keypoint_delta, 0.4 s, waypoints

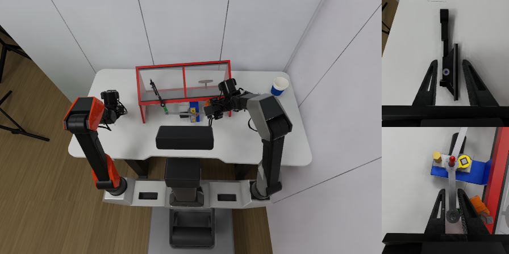R 63 809 534, -66 72 21, -29 -50 82, 18. L -429 869 598, -40 62 67, 92 30 26, 37. Camera 892, -1 87 48, 100 2 0

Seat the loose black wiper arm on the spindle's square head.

R515479494497496505500500497 L497504506505502500496499498
